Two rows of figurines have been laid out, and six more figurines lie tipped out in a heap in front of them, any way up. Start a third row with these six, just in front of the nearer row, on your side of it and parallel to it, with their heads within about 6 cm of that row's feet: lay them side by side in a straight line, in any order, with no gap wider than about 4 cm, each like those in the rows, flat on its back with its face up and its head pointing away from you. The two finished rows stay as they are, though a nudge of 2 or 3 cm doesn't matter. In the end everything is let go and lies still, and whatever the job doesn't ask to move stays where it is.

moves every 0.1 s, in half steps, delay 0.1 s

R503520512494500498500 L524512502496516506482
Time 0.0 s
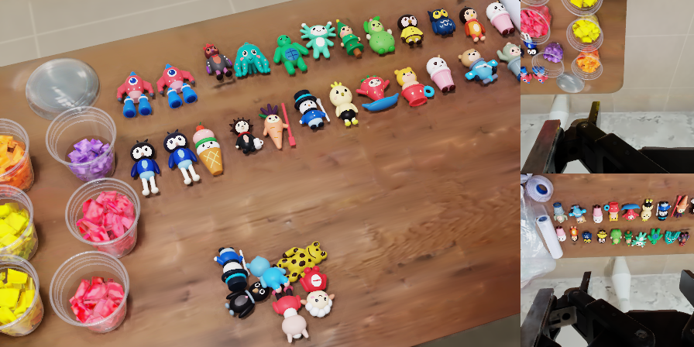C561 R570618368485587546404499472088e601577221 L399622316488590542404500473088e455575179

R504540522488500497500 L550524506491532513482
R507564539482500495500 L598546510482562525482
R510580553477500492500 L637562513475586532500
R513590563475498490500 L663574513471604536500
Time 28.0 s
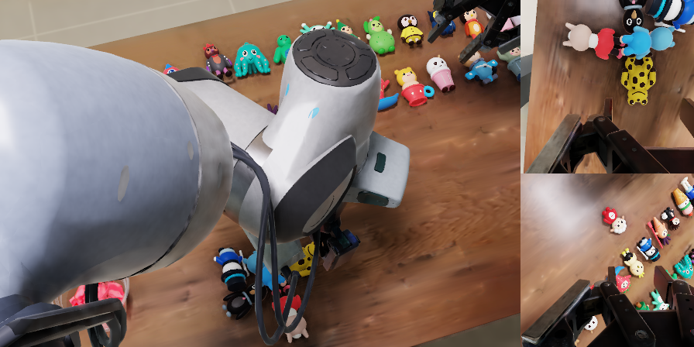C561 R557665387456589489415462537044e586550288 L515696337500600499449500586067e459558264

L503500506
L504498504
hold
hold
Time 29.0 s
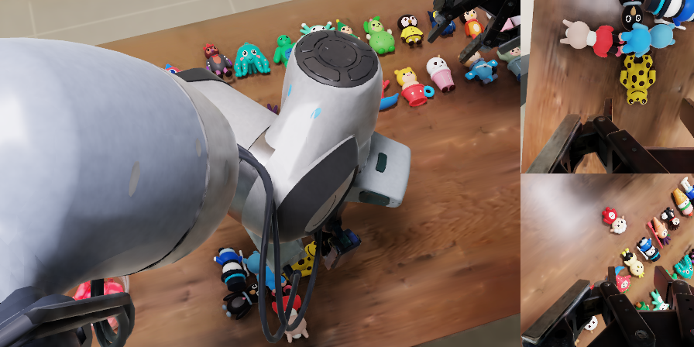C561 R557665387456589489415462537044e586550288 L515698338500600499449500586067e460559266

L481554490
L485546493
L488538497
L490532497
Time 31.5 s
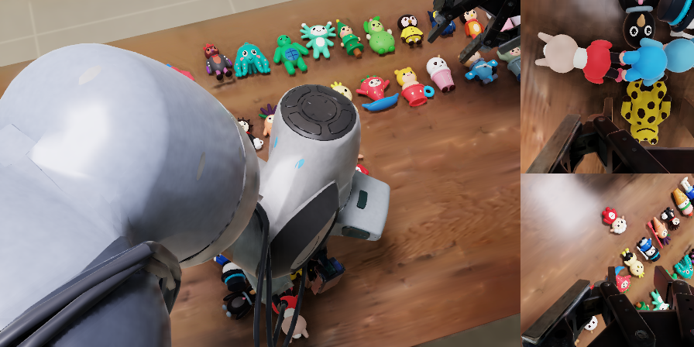C561 R557665387456589489415462537044e586550288 L513714337499600500449500586067e466565273

hold
L500496500
L500496500
L500496500
L500496500
L500496500
L500496500
L500496500
L500496500
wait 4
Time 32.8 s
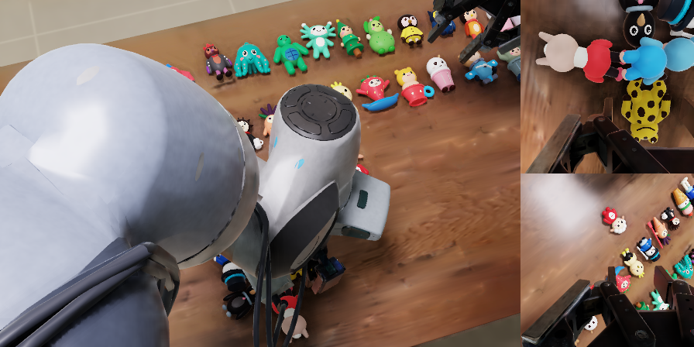C561 R557665387456589489415462537044e586550288 L513714337500600500449500586067e466564273

hold
L498500496500498500460
L498500496500498500460
L498500498500498500460
L500500498500498500460
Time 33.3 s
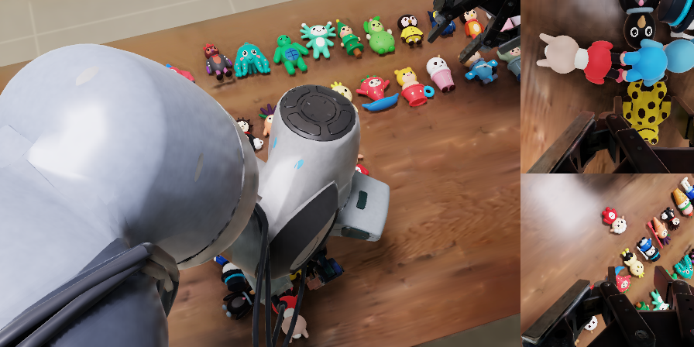C561 R557665387456589489415462537044e586550288 L513714337499600500449500586047e465564273

L500500500500498500460
L500500500500498500460
L502500500500500500460
L511492509
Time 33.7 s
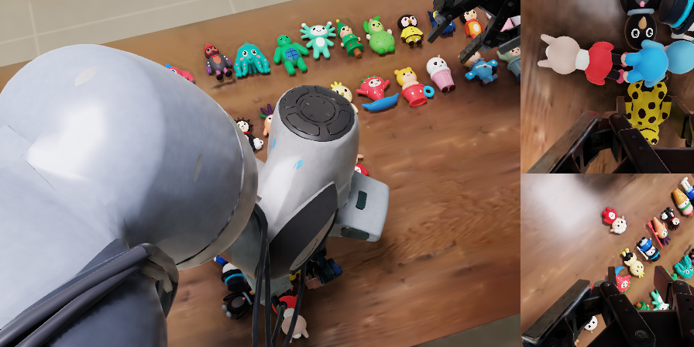C561 R557665387456589489415462537044e586550288 L513714336500600500449500586045e465564273

L521484518
L524452520
L524422520
L520416526498478502490
L513420533498458502490
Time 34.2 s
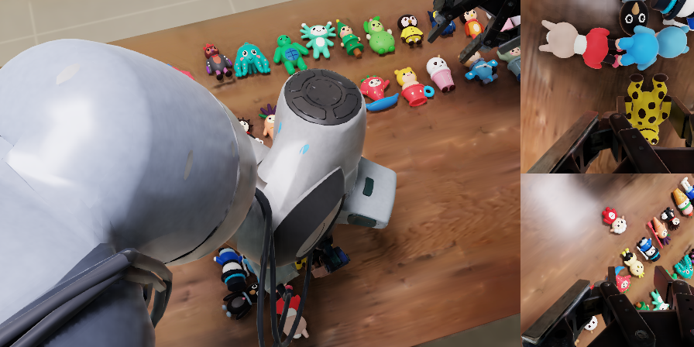C561 R557665387456589489415462537044e586550288 L515708339500600500448500585045e464563271

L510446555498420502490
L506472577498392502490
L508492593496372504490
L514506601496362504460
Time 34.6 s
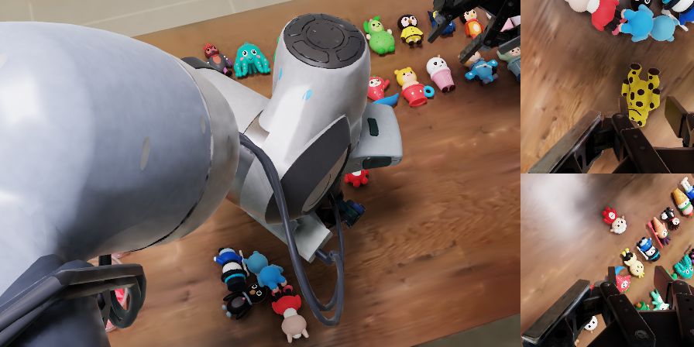C561 R557665387456589489415462537044e586550288 L515697346502600501418501558037e462561269

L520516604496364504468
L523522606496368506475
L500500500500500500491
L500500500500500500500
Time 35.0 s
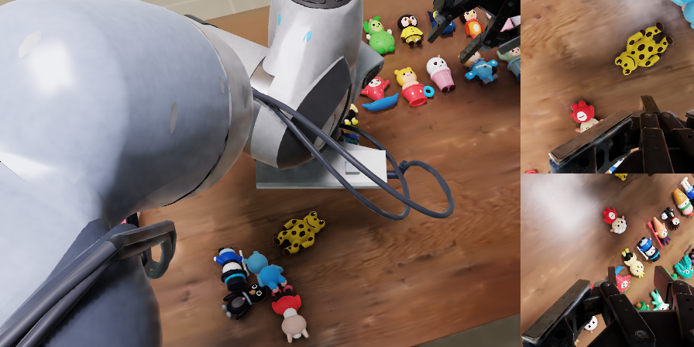C561 R557665387456589489415462537044e586550288 L515696359502600500400502495000e464564272

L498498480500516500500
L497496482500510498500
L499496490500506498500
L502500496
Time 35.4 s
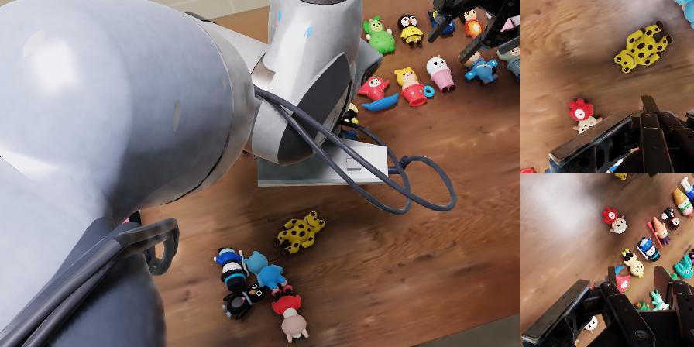C561 R557665387456589489415462537044e586550288 L514695358502600500400502497000e465564272

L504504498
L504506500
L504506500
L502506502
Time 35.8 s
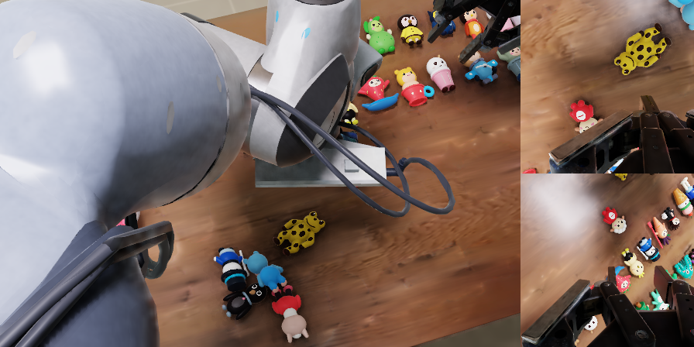C561 R557665387456589489415462537044e586550288 L514695357503600500400503499000e464563272

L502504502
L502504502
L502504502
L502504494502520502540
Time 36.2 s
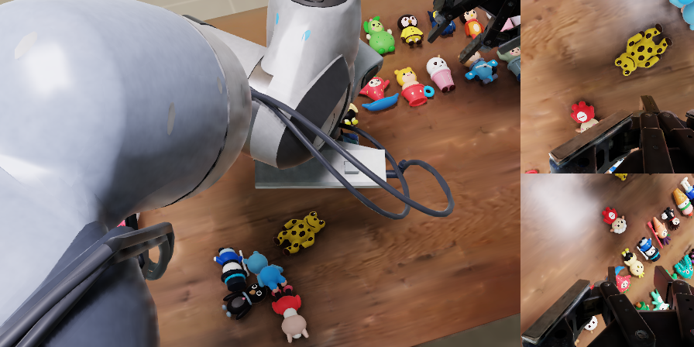C561 R557665387456589489415462537044e586550288 L515695357503600500400503499000e464563272

L503506488502542502540
L502508472502580504540
L499508460504608504540
L495504457504614504540
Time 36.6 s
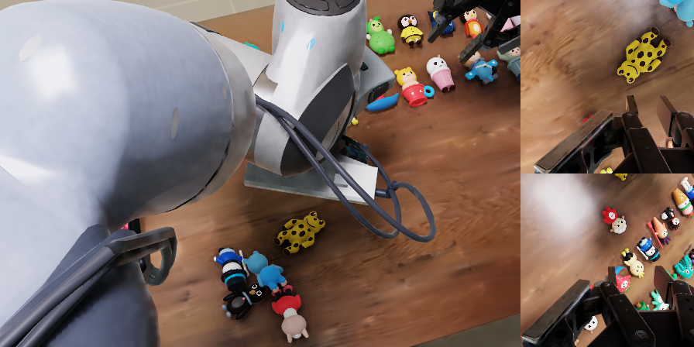C561 R557665387456589489415462537044e586550288 L516696355503600499403503525033e464563272

L491498459505610506527
L487492467505588506514
L486488475505568506500
L485486487504542504500
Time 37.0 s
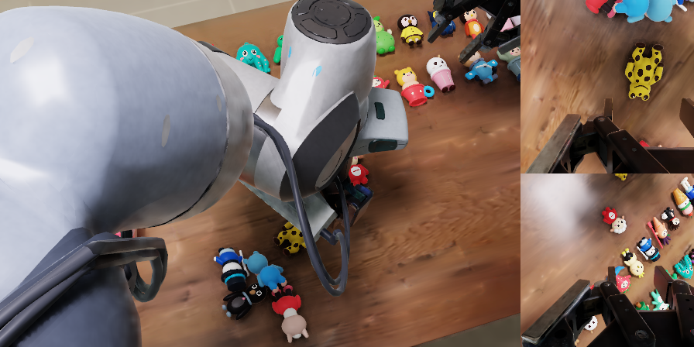C561 R557665387456589489415462537044e586550288 L518698349502600499429503570067e463562272

L484488495504522504500
L486488501504510504500
L486490503504506504500
L488490501504504504500
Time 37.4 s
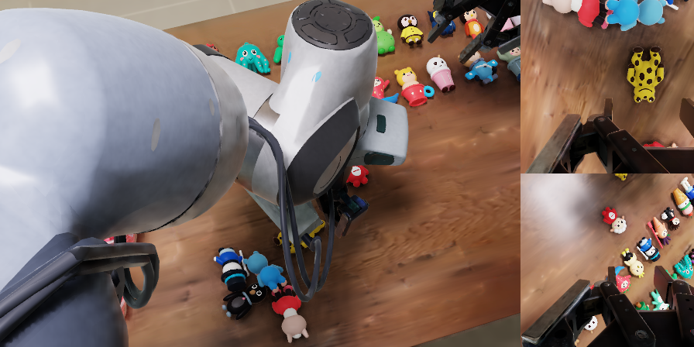C561 R557665387456589489415462537044e586550288 L518698347502600499438502578067e462562271

L486490501504504504500
L488490501
L492492499
L496496498
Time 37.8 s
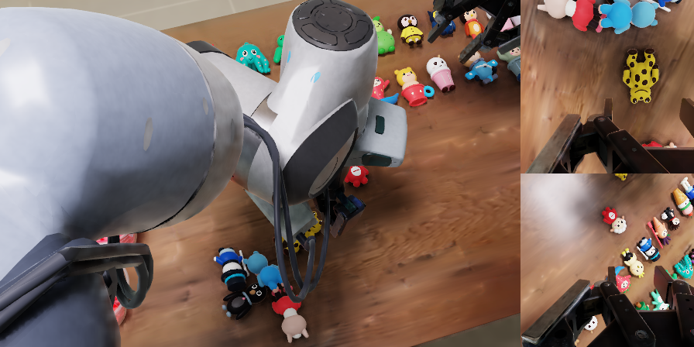C561 R557665387456589489415462537044e586550288 L516697348501600500440500580067e461561270

hold
hold
hold
hold
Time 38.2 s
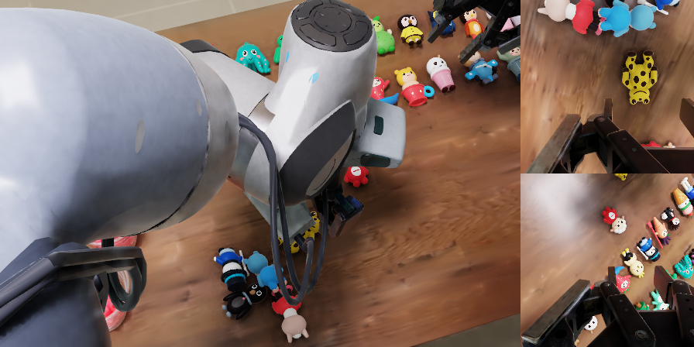C561 R557665387456589489415462537044e586550288 L516697347501600500440500580067e461561270

hold
hold
L494518498
L488536495
L487552493
